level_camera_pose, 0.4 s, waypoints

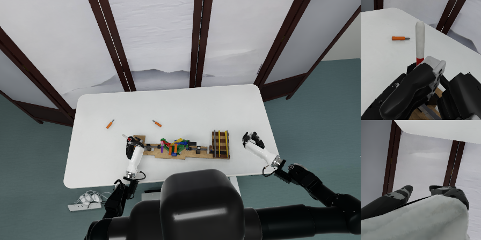R 332 925 421, 12 29 95, -98 18 7, 25, tips -18 140 185, -14 180 189, -25 143 149, -46 148 144, -68 151 138. L -262 1055 431, -40 42 81, 79 -30 54, 47, tips 44 111 190, 43 193 192, 49 130 149, 69 135 140, 89 138 130. Camera 1143, 0 88 47, 100 0 0
R583731355512529595402518507025t500500500i500500500m500500500r500500500l500500500 L434764358460542581579470554047t500500500i500500500m500500500r500500500l500500500

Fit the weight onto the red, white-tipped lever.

R583731355512529595402518507027 L434761357460542581579470554054t500501500
